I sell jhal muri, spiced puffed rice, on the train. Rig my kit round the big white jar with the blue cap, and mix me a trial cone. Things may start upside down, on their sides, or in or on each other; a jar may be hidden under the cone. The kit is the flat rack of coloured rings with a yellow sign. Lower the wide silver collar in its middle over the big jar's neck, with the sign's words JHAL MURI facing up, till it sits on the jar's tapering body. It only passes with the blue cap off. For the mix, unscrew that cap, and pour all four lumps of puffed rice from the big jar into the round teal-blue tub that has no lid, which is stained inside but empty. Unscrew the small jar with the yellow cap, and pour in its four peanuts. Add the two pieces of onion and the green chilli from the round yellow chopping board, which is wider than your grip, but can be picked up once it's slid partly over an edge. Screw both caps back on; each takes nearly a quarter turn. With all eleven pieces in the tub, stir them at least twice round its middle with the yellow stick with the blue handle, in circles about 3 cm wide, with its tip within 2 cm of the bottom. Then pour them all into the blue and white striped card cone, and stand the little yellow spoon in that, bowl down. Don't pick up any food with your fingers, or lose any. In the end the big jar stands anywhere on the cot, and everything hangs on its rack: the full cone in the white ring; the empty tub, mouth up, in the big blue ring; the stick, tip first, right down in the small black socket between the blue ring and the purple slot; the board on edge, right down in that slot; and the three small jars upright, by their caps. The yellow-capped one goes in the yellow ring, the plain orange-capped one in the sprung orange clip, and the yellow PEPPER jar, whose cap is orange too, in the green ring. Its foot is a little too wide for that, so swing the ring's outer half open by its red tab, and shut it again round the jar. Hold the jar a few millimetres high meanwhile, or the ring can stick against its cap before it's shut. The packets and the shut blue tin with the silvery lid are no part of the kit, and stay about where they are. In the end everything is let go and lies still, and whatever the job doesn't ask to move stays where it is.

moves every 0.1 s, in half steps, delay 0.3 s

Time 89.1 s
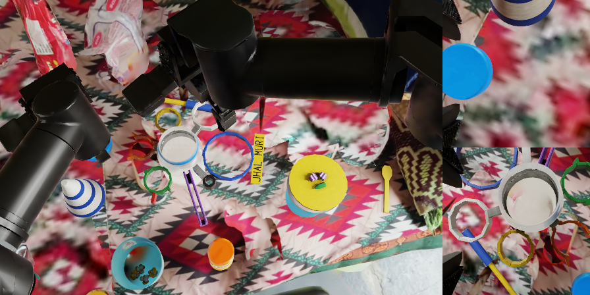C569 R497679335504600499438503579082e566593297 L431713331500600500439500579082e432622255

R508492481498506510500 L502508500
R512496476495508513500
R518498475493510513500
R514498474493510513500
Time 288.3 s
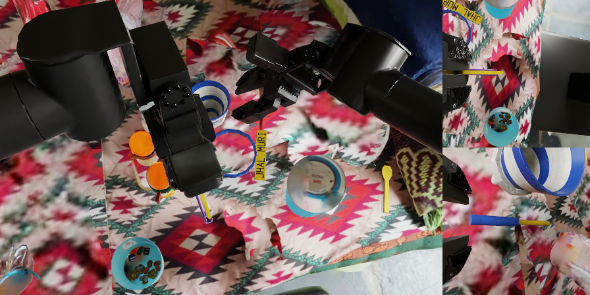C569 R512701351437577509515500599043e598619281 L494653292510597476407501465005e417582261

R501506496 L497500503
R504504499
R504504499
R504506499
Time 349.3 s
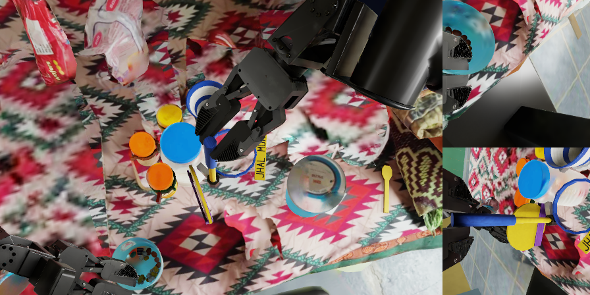C569 R499639301439568460555501417019e611597283 L461699252568570479463508408006e387600211

R502510498
R502510500
R502510500
R500510500
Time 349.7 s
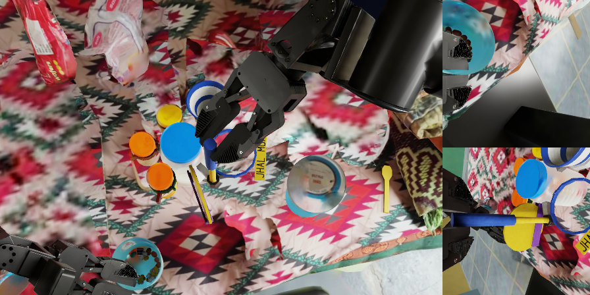C569 R499640301439568460555501417019e611598283 L461699252568570479463508408006e387600211

R500510500
R500512500
R500510500
R500510500
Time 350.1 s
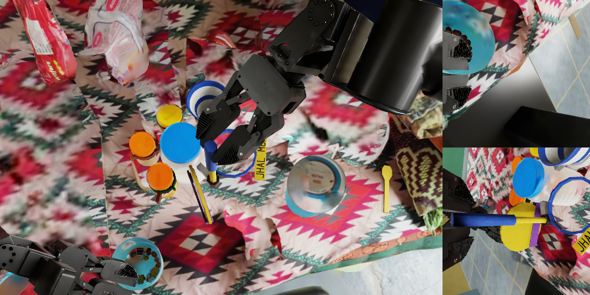C569 R499642301439568460555501417019e611599283 L461699252568570479463508408006e387600211

R500508500
R500510500
R500510500
R500510500
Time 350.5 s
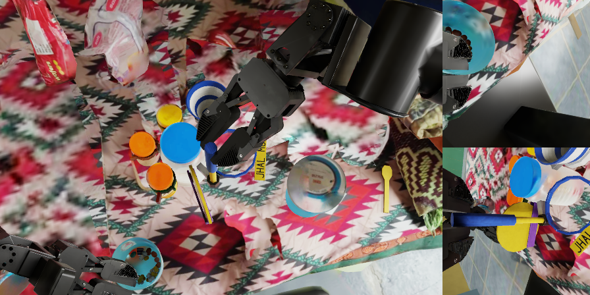C569 R499644301439568460555501417019e611599283 L461699252568570479463508408006e387600211

R500508500
R500510500
R500510500
R500510500
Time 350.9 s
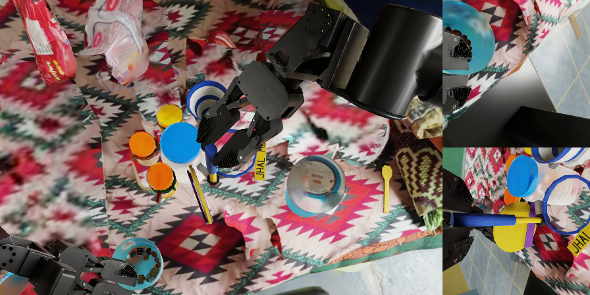C569 R499646301439568460555501417019e611600283 L461699252568570479463508408006e387600211

R500510500
R500510500
R500510500
R500510500
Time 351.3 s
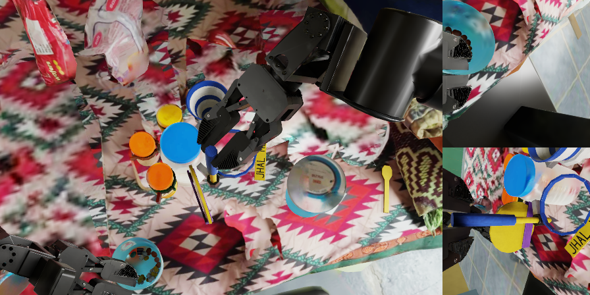C569 R499648301439568460555501417019e611601282 L461699252568570479463508408006e387600211

R500510500
R500510500
R500510500
R500510500
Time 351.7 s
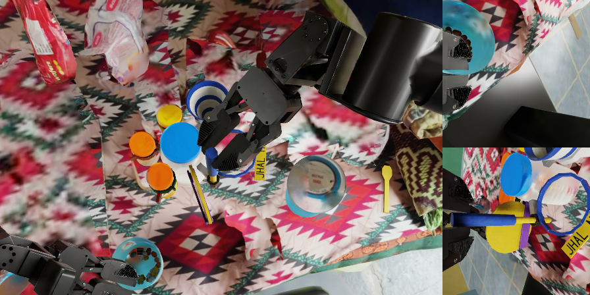C569 R499650301439568460555501417019e611601282 L461699252568570479463508408006e387600211

R500508500
R500508500
R500510500
R500510500
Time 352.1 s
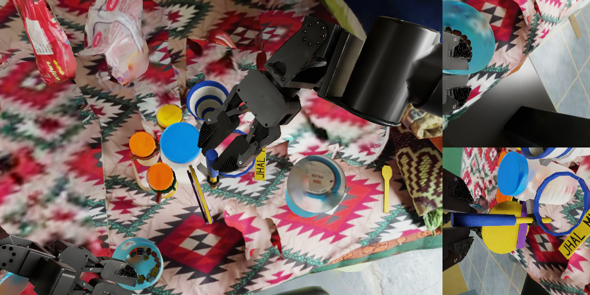C569 R499652301439568460555501417019e611602282 L461699252568570479463508408006e387600211

R498510500
R500510500
R500510500
R500510500
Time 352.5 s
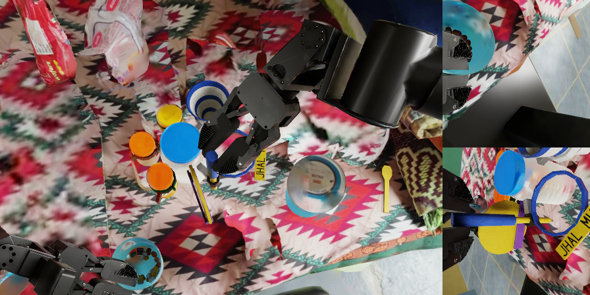C569 R499654301439568460555501417019e611603282 L461699252568570479463508408006e387600211

R500510500
R500510500
R500510500
R500510500
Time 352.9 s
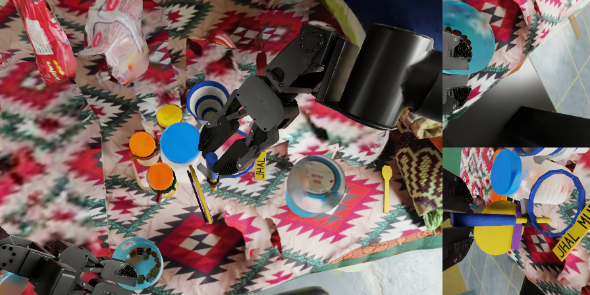C569 R499656301439568460555501417019e610603282 L461699252568570479463508408006e387600211

R500508500
R500510500
R500510500
R500510500
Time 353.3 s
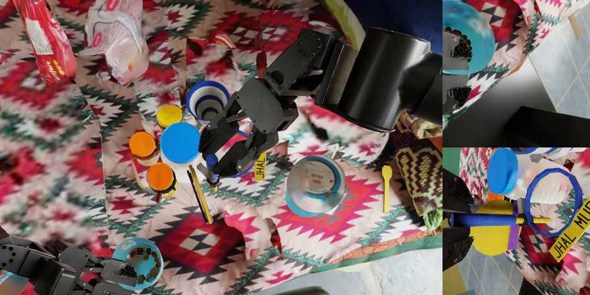C569 R499657301439568460555501417019e610604282 L461699252568570479463508408006e387600211

R500510500
R500510500
R500510500
R500504500
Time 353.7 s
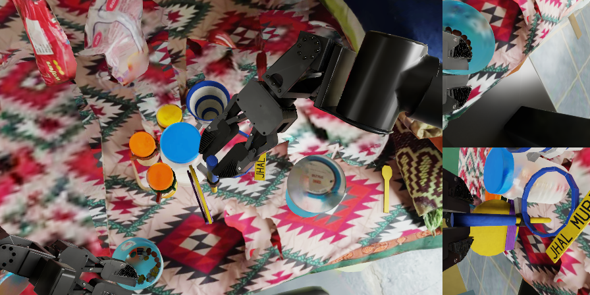C569 R499659301439568460555501417019e610605281 L461699252568570479463508408006e387600211

hold
hold
hold
R500500500500500500514
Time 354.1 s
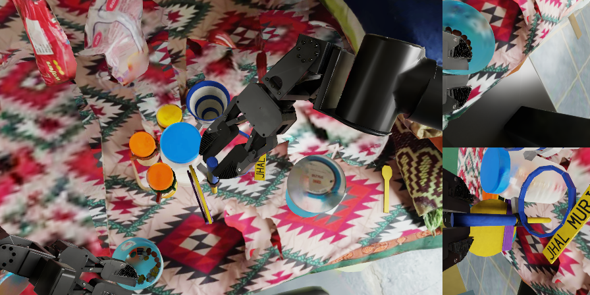C569 R499661301439568460555501417019e610605281 L461699252568570479463508408006e387600211

R500500500500500500514
R500500500500500500512
R500500500500500500506
hold
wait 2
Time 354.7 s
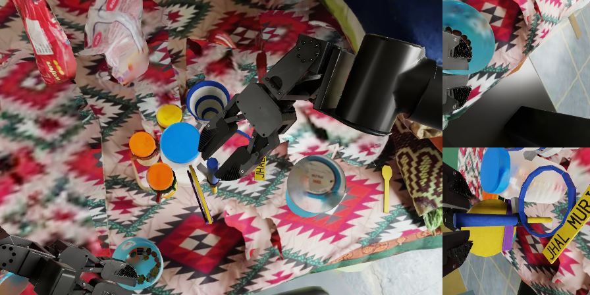C569 R499661301439568460555501417030e610605281 L461699252568570479463508408006e387600211

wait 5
R522478513 L503462503498498500494
R541456526500504498500 L505424505
R537460529502506498500 L507426516500494498494
R521478515500506498500 L508450518502494498494
R516490504 L508466512500494498494
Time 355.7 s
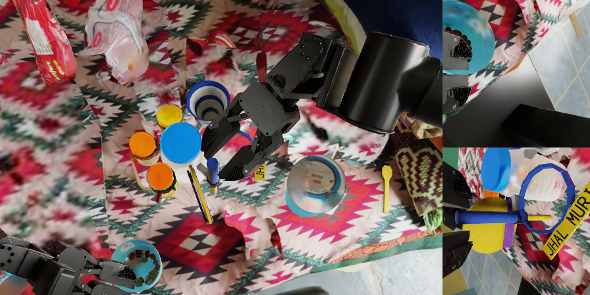C569 R503657303439569460555500416031e612604281 L461693251568570478463506407006e386598208

R515490505500506498500 L509466514498494498494
R515490505500506498500 L507466514498494498494
R515490505498506498500 L507464514500496498494
R515490507498506498500 L508466512500496498494
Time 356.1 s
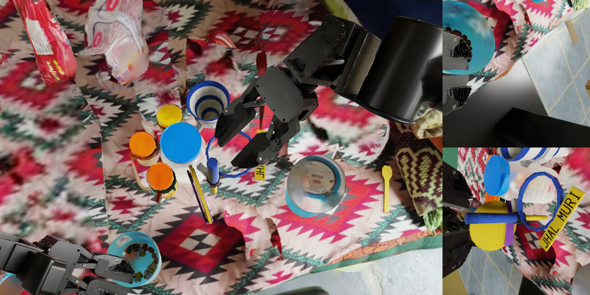C569 R507654305438569462552499414031e615601279 L462686254569570480468505405006e385594204

R513492505501506496500 L509466514498492498494
R512494503499508496500 L509468516498492498494
R512494503498508498500 L509468516498492498494
R514496503499508496500 L511468517498492498494
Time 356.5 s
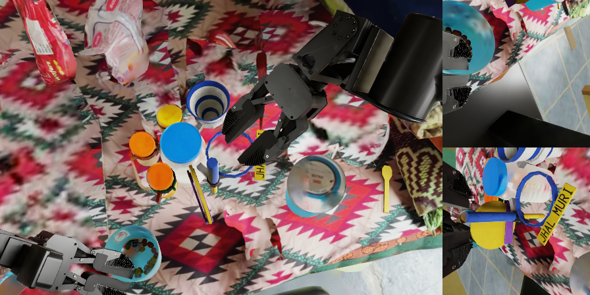C569 R510653306438570464548498412031e617599278 L463680256571569482472504404006e384592203

R514498503499510496500 L511468517498492498494
R512496501499508496500 L511466517498492498494
R512498501499508496500 L509466516498492498494
R510496502500508498500 L509470514498494498494
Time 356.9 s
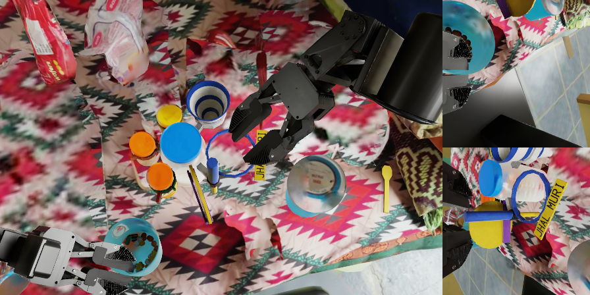C569 R512653306438571467543495410031e619598277 L465676258572568485478502403006e384591201

R512496503500508498500 L509472514498492498494
R512498501499508496500 L509470514498492498494
R512500501499508496500 L509468516500492498494
R512498501499508496500 L510468519500492498494
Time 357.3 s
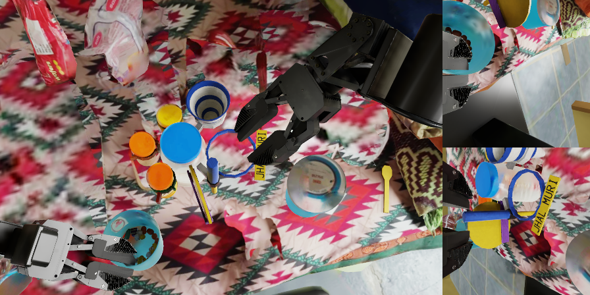C569 R514653306438572470537494407031e621596275 L466670261574567488484499401006e384590200

R514496501499510496500 L511468517499492496494
R512496501499510496500 L511466517499492496494
R512498503499508496500 L511468517498490498494
R510498502498506498500 L509470516498492498494
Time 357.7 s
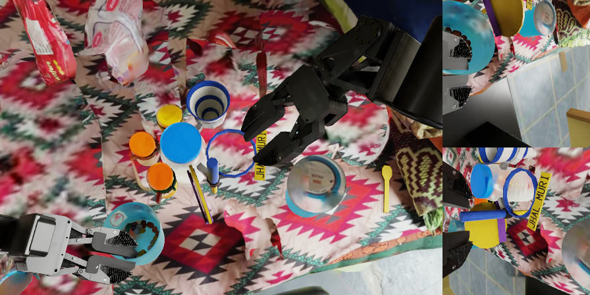C569 R517653306438574473531491405031e623595274 L468665263575565491490498401006e384589199

R512496503500508498500 L509470514498494498494
R514498501499510496500 L509468516498492498494
R513498499499508496500 L511466517498492498494
R512498501499508496500 L511468517498492498494
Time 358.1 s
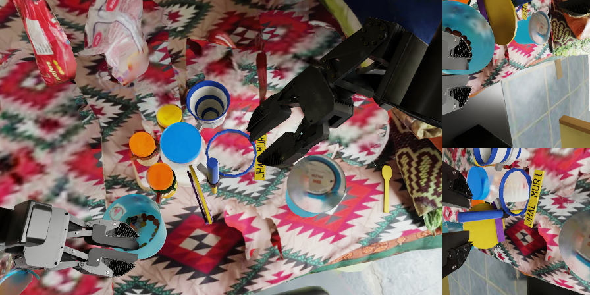C569 R519653306438575476526490404031e624594273 L469660266576564494496495400006e383588199

R514496503499510496500 L511468517500492498494
R514498503499510496500 L511468515500492498494
R512498503501508496500 L509466514498492498494
R510498500500506498500 L509470514498492498494
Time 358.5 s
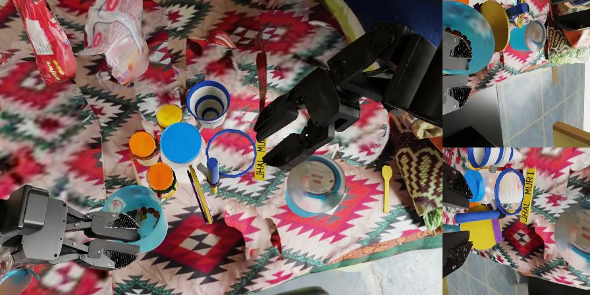C569 R521653306439576478520488403031e626593271 L471656268577563497502493400006e383587199

R512496501498508498500 L509470516500492498494
R514498501499510496500 L509468514498492498494
R514498501499508496500 L511466517498492498494
R512498501499508496500 L511468517498492498494
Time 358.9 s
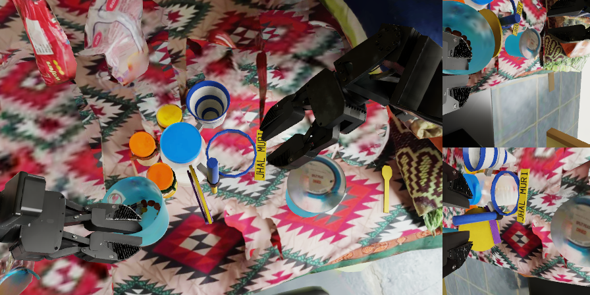C569 R523653306440578481513487402031e627592270 L473650271578562501509491401006e383585199

R512498503499510496500 L511468515498492498494
R512496503499508496500 L513468515498492498494
R514496503499508496500 L513466515500494498494
R512498503501508496500 L511470513500496498494
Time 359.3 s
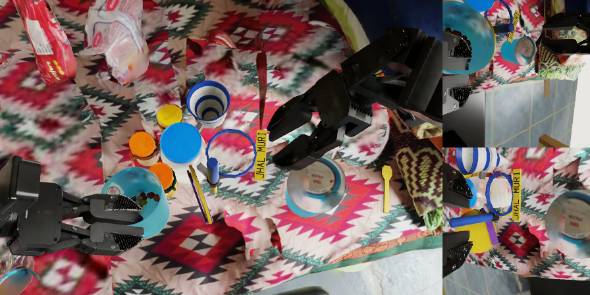C569 R526653306441579484506485401031e628591269 L474645273579562505516487402006e383584199

R514498501499508496500 L511470513498494498494
R514498501499510496500 L513470515498490498494
R516498504499510496500 L514468518498490498494
R516498502499510496500 L514468518498492498494
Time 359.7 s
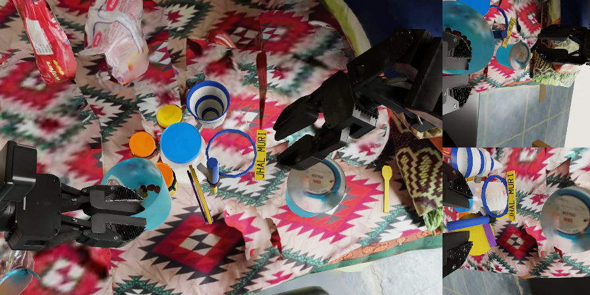C569 R528653306443581486501484401031e629590268 L475640276579561508521485403006e383583200

R516498502499510496500 L514468518498492498494
R516496502499510496500 L513470517498490498494
R512496503499508496500 L511474515498492498494e502506511
R516498504499510494500e503506497 L513478517498492498494e501506515
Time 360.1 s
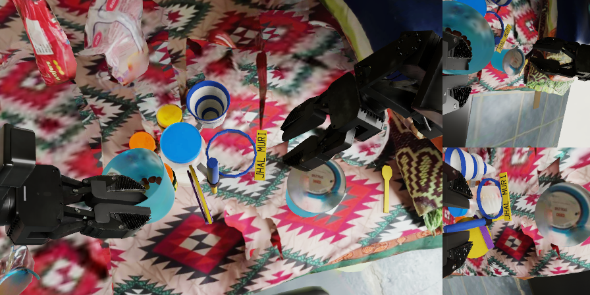C569 R531653306444582489494483402031e630589267 L477636279579560512527483405006e383582202

R518498502499514494500 L518482520495488497494
R519498498497514495500 L520482521495486497494
R523498499497514493500 L519478523497486495494
R520500501499512494500 L514482518497490495494
